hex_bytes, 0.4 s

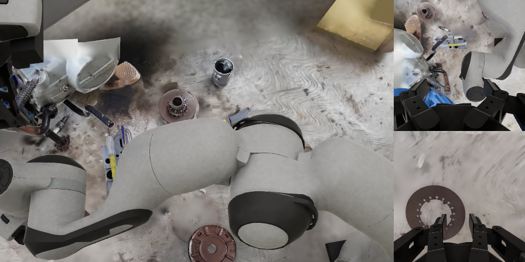R -341 986 180, 1 100 -1, -76 1 65, 36. L -246 498 261, 0 100 0, 15 0 -99, 85. Camera 1019, 0 93 38, 100 0 0

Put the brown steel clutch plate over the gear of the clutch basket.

80C7FA877800800800946800800800800800800003
